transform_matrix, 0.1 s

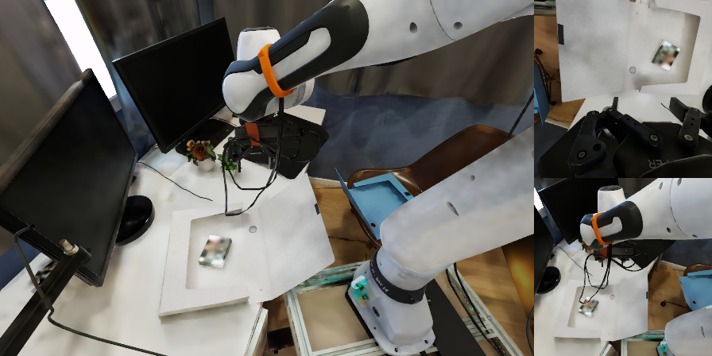R 313 295 258, -10 7 -99, -2 100 8, 88. Camera -159 353 733, 67 -13 -73, -20 -98 0
matrix: -0.994 -0.020 -0.105 0.313 -0.028 0.997 0.074 0.295 0.103 0.077 -0.992 0.258; gripper: 0.088

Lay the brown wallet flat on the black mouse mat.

matrix: -0.974 0.199 -0.108 0.283 0.192 0.979 0.069 0.362 0.119 0.047 -0.992 0.198
